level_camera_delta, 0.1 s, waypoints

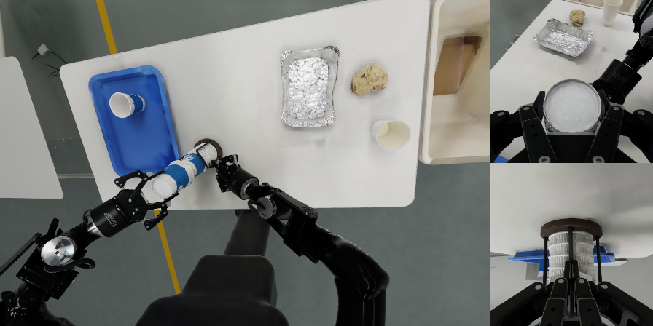R -249 682 -238, -79 57 20, -25 0 -97, 6. L -295 472 -225, 69 61 39, 50 -1 -87, 62. Camera 753, -20 93 -31, 98 22 0

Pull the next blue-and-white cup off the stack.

R500500500500499500494 L501499499500500500498
